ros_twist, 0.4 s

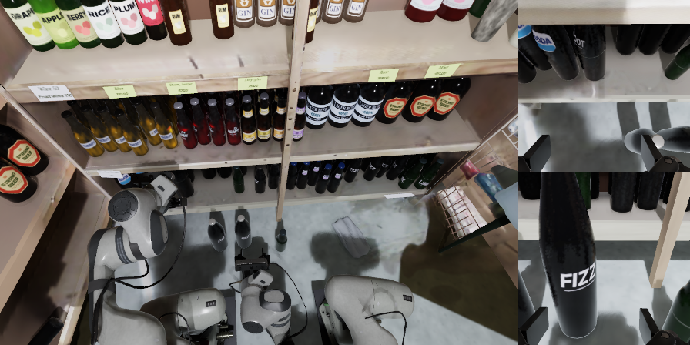R 255 68 -1, 89 -4 -46, -4 -100 1, 88. L 347 342 333, 46 1 -89, 0 -100 -1, 88. Camera -94 37 1191, 53 -2 -85, -8 -100 -2

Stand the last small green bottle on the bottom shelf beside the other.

right_twist: {linear: {x: -0.032, y: -0.167, z: 0.016}, angular: {x: 0.07, y: 0.28, z: -0.75}}
right_gripper: {position: 0.088}
left_twist: {linear: {x: 0.000, y: 0.000, z: 0.000}, angular: {x: 0.00, y: 0.00, z: 0.00}}
left_gripper: {position: 0.088}
